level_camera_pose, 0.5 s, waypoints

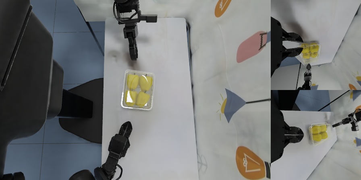R -41 802 -22, 27 68 69, 93 -1 -36, 0. L -10 783 324, 12 68 -72, -15 -70 -69, 24. Camera 889, -1 98 19, 100 1 0
R490700245527568569593499464000 L497696331512568428485430431024

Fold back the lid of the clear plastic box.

R488707252526567569594500465000 L498702331492558419494418443023
